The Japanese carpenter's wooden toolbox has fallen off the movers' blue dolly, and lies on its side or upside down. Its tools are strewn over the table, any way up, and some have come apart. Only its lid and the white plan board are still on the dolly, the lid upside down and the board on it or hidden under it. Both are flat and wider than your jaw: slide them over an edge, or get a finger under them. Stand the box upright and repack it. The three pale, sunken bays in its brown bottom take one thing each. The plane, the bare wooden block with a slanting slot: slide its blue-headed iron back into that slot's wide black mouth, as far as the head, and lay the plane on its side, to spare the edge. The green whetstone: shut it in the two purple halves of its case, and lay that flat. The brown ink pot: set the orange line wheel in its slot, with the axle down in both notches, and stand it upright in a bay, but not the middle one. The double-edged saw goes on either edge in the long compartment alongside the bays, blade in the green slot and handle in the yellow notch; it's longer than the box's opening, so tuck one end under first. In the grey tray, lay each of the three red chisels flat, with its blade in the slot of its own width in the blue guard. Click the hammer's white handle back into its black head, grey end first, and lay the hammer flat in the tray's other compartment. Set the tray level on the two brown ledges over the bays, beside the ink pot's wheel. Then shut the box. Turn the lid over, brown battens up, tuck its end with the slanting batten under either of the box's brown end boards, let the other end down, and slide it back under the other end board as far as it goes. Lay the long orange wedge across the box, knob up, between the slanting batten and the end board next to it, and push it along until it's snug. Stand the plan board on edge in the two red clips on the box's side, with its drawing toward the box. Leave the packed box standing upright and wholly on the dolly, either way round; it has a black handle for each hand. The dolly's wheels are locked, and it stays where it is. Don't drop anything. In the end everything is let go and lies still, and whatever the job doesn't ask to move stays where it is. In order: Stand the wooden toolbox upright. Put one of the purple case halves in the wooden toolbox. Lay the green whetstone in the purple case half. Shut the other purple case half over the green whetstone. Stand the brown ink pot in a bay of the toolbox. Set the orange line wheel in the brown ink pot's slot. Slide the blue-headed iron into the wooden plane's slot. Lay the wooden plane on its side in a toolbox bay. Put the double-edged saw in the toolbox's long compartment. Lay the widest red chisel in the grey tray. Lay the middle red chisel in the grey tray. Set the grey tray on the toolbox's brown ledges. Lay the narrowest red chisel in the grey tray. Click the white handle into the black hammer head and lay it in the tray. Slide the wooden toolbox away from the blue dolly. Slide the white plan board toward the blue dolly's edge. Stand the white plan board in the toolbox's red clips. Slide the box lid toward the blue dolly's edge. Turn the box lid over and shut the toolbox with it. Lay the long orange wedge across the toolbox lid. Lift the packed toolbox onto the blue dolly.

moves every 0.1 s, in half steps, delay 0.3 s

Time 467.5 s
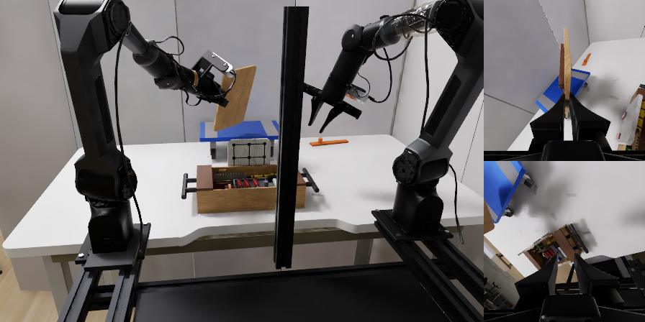C524 R543576470464593508582536455027 L483561502553540575565538434006

R477488497487518510500 L508502509527520542495
R477488497489518509500 L508500509526518541495
R477488497490518510500 L508500507527520542495
R477486497490518510500 L508500507527520542495
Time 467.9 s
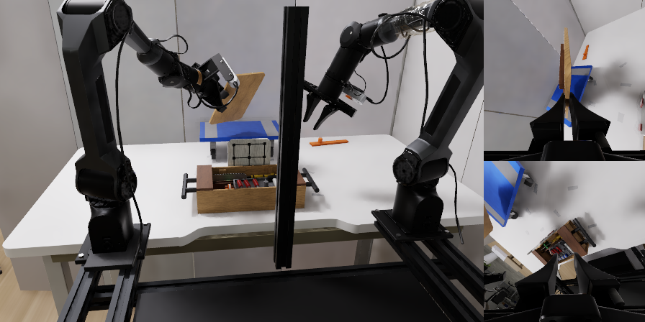C524 R540574470459591506575537445027 L485561503552541575546560435006

R476486498490518510500 L508500507526520541495
R476486498490518510500 L508500507526518541495
R476486498490520510500 L508500507527518542495
R477486500488520511500 L508500507527520542495
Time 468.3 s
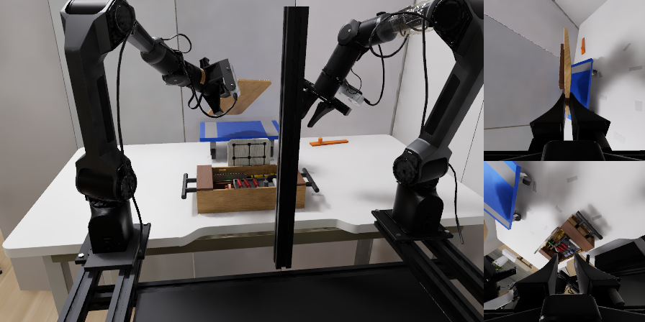C524 R536572469455589505567537436027 L487561504551542575524577441006

R477486500488518511500 L512500500524518542495
R477486500490518510500 L515502494521518541495
R477486500490518510500 L524510474519520545495
R477486500490520510500 L531514459517520546495
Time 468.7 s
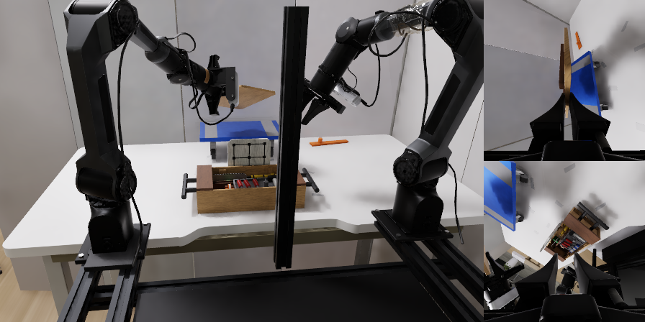C524 R533570468451587504558536427027 L489561505550543575498587451006

R476484502490520510500 L536516442515518547495
R474484503491520512500 L533514430514516548495
R475484505493520511500 L526512425516516548495
R475484505493520511500 L520508423518514547495
